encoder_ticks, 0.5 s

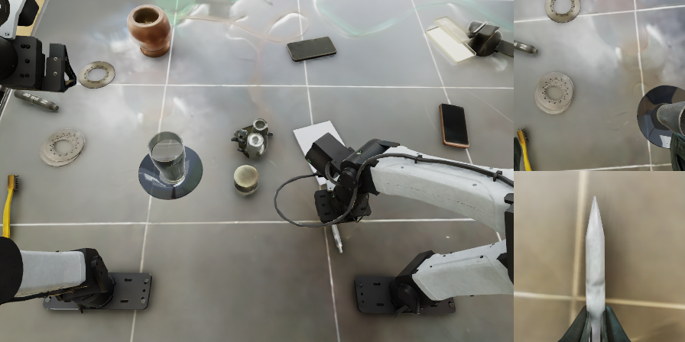R joints 40 84 43 -51 0 31, 160 -175 25, -2 -2 -100, 16 -99 2, 9. L joints 12 78 99 -83 6 12, 283 356 312, 49 1 -87, -2 -100 -2, 98. Camera -84 25 720, 46 -4 -89, 1 -100 4
2505,3005,2537,1472,2048,2401,9,2188,2934,3179,1105,2111,2188,98

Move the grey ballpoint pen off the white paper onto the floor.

2513,2942,2583,1384,2045,2409,0,2188,2934,3179,1105,2111,2188,98
